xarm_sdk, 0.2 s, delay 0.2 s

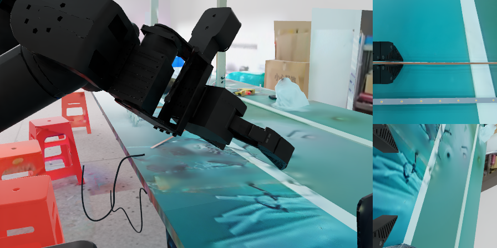R 366 -451 154, 74 30 -60, 37 -93 -1, 108. L 397 553 29, 8 35 -93, -2 -93 -35, 5. Camera 85 -878 340, 34 91 -26, 94 -35 0
right.set_servo_cartesian([366.2, -450.9, 153.6, -179.1, -52.8, 21.2])
right.set_gripper_position(850)
left.set_servo_cartesian([397.5, 552.7, 29.4, -159.2, -3.9, -2.8])
left.set_gripper_position(39)

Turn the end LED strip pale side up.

left.set_servo_cartesian([396.5, 548.4, 27.5, -143.1, -2.9, -5.2])
left.set_gripper_position(0)
